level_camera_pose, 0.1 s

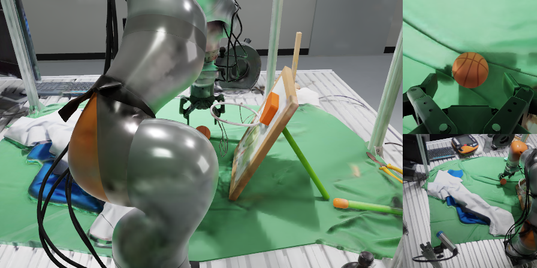R 1 585 1063, -1 100 1, 100 1 4, 88. Camera 655, 0 51 86, 100 0 0
R500646516499600501600501504088

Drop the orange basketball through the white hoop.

R500651515499600500600501504088
